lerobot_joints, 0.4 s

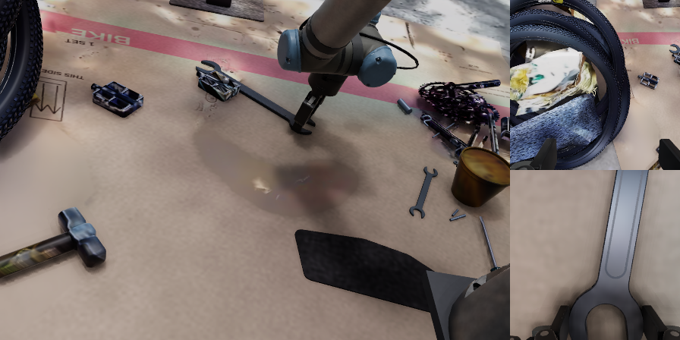R joints -75 -166 -70 -29 97 -50, 750 -289 17, 6 15 -99, 91 -42 -1, 66. L joints -46 -53 -110 -86 72 41, 368 441 749, 48 -1 -88, -1 -100 0, 87. Camera -237 -61 708, 75 -11 -66, 3 -98 20
{"right_j1.pos": -74.9, "right_j2.pos": -166.1, "right_j3.pos": -70.5, "right_j4.pos": -29.4, "right_j5.pos": 96.7, "right_j6.pos": -50.4, "right_grip.pos": 76, "left_j1.pos": -45.8, "left_j2.pos": -52.8, "left_j3.pos": -110.4, "left_j4.pos": -86.4, "left_j5.pos": 71.9, "left_j6.pos": 41.5, "left_grip.pos": 100}

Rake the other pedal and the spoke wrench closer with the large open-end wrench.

{"right_j1.pos": -74.7, "right_j2.pos": -165.4, "right_j3.pos": -71.8, "right_j4.pos": -28.6, "right_j5.pos": 96.7, "right_j6.pos": -50.3, "right_grip.pos": 29, "left_j1.pos": -45.8, "left_j2.pos": -52.8, "left_j3.pos": -110.4, "left_j4.pos": -86.4, "left_j5.pos": 71.9, "left_j6.pos": 41.5, "left_grip.pos": 100}
